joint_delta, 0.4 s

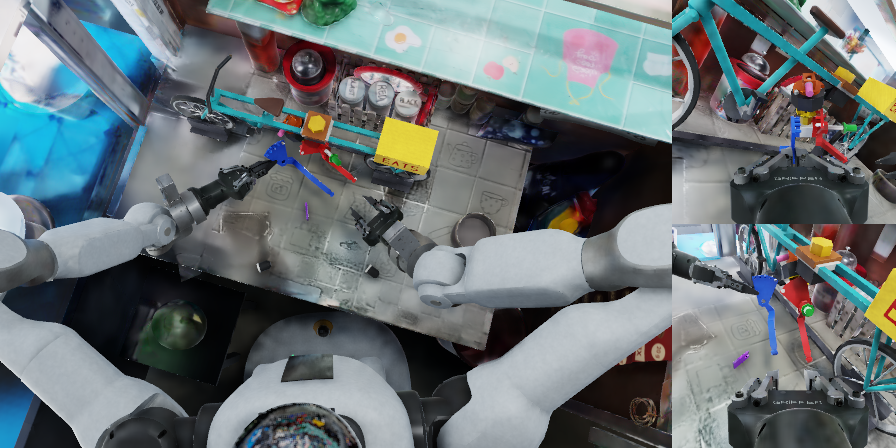R joints 59 47 -133 139 96 11 37, 392 -105 112, 62 40 -67, 63 -76 13, 32. L joints 154 41 -58 -95 -124 -35 38, 502 74 88, 48 -86 -18, -68 -49 54, 4. Camera 160 -41 1182, 17 -1 -98, -6 -100 0

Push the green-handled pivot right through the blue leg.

R445463485477390575530501 L575536441555483474519496
